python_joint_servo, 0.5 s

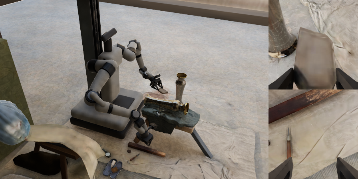R joints -15 72 -31 -113 2 36 -52, 450 -320 172, 10 17 -98, 92 -38 3, 50. L joints 26 93 -29 -96 56 -48 -15, 331 399 133, 79 -41 -45, -47 -88 -4, 48. Torso joints 28. Base. Camera 799 -1383 1372, -31 76 -56, 93 38 0
right.servo_j([-0.263, 1.250, -0.538, -1.968, 0.031, 0.624, -0.913])
right.gripper.move(0.050)
left.servo_j([0.462, 1.630, -0.502, -1.670, 0.981, -0.843, -0.256])
left.gripper.move(0.048)
torso.move(0.028)
base.move(0.000, 0.000, 0.000)

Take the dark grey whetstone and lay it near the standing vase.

right.servo_j([-0.166, 1.292, -0.539, -1.958, 0.057, 0.556, -0.829])
left.servo_j([0.527, 1.498, -0.470, -1.496, 1.044, -0.863, -0.346])
left.gripper.move(0.005)
